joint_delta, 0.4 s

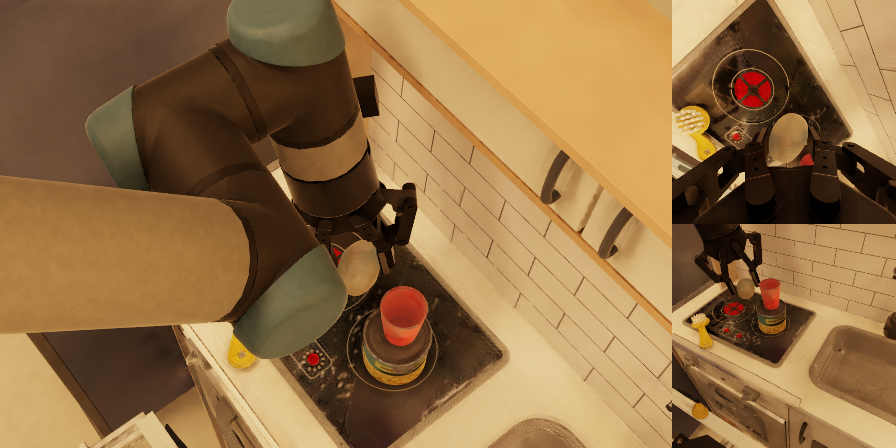R joints -186 -89 135 -141 -103 -61, 411 33 84, 7 -24 -97, 80 -57 20, 40. Camera 156 -264 814, 31 40 -86, 79 -61 0

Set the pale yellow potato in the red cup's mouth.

R465435505541537168460
